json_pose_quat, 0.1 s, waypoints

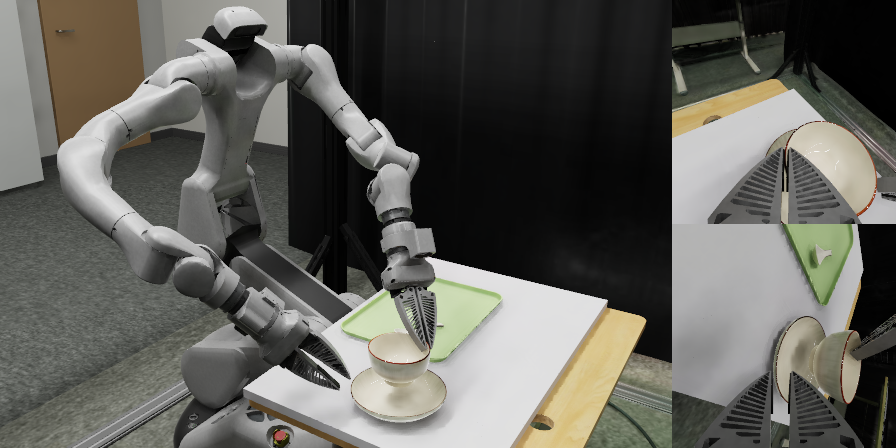R 384 -348 63, 56 47 -68, 52 44 73, 21. L 496 -224 113, 53 -45 -72, -57 -82 10, 4. Base. Camera 983 -1215 750, -54 77 -34, 82 57 0
{"right": {"position": [0.384, -0.348, 0.063], "rotation": [0.170, 0.387, 0.832, 0.361], "gripper": 0.021}, "left": {"position": [0.496, -0.224, 0.113], "rotation": [0.154, 0.889, -0.261, 0.342], "gripper": 0.004}, "base": [0.000, 0.000, 0.000]}

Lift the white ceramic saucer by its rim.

{"right": {"rotation": [0.168, 0.389, 0.832, 0.357], "gripper": 0.022}, "left": {"position": [0.496, -0.225, 0.125], "rotation": [0.158, 0.891, -0.260, 0.336], "gripper": 0.000}, "base": [-0.001, 0.001, 0.002]}
